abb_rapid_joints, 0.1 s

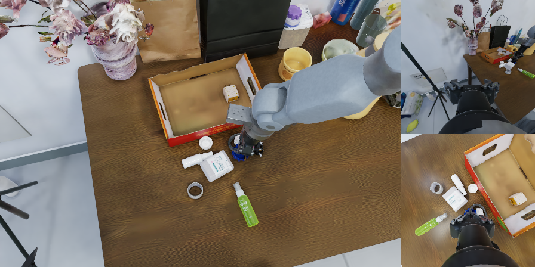R joints 30 74 -119 86 97 -25 -6, 465 -109 20, 8 16 -98, 90 -43 0, 8. L joints 110 -68 -89 -115 -12 28 67, 309 457 217, 76 -30 -58, -39 -92 -3, 102. Camera 103 96 1047, 40 -10 -91, -24 -97 0
T_ROB_R: MoveAbsJ [30.0,73.9,-118.9,85.8,96.7,-24.7,-5.8], vmax, fine, tool0;
T_ROB_R: g_MoveTo 8.0;
T_ROB_L: MoveAbsJ [110.3,-67.9,-89.4,-114.8,-12.4,27.9,67.2], vmax, fine, tool0;
T_ROB_L: g_MoveTo 101.8;

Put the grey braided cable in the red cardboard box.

T_ROB_R: MoveAbsJ [34.7,72.9,-119.0,89.9,97.4,-26.0,-6.3], vmax, fine, tool0;
T_ROB_R: g_MoveTo 0.0;
